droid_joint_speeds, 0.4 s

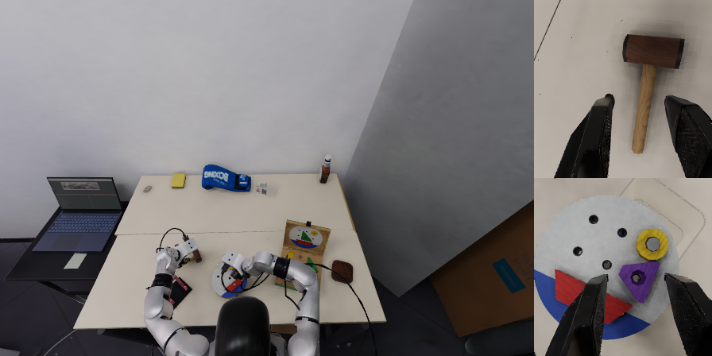R joints -93 -30 67 5 99 61 -16, 295 70 121, 26 50 -83, 90 -43 3, 41. L joints -60 60 -46 39 -10 25 -56, 382 296 70, 43 -11 -90, -77 -56 -30, 35. Camera -62 -44 1023, 69 -2 -73, -3 -100 0

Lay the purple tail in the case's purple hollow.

[0.65, 0.06, -0.40, -0.45, 0.10, -0.30, -1.02, 0.44, 0.00, 0.00, 0.00, 0.00, 0.00, 0.00, 0.00, 0.56]
